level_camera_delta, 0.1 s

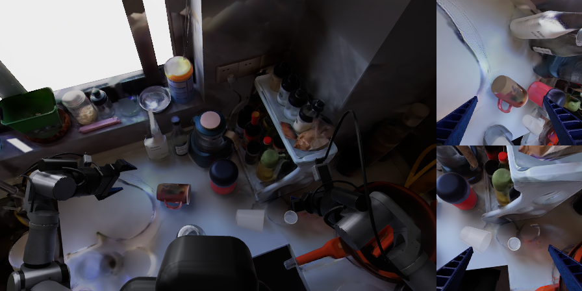R 289 865 296, -15 83 54, 97 3 23, 103. L -302 993 392, 46 78 42, 58 -62 53, 97. Camera 1169, 2 88 47, 100 -2 0

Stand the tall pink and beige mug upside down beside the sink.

L517522498478489486500
